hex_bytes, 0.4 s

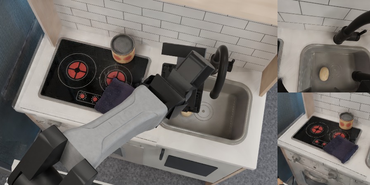R 110 810 283, 27 83 48, 95 -17 -25, 47. Camera 874, 0 94 35, 100 0 0

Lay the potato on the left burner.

7FC81289A7FD8027D85AC
